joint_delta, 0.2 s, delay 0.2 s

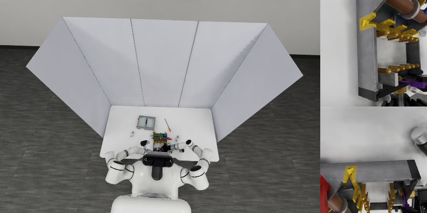R joints 31 101 -145 -50 130 45 67, 258 -17 63, -3 77 -64, -100 -4 0, 8. L joints -22 -106 145 65 84 28 179, 223 -7 25, 9 -70 -71, 4 -71 71, 17. Camera -82 -11 1504, 50 2 -87, 6 -100 1

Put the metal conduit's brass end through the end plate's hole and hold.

R500521509541506514474492 L500500500500500500500486
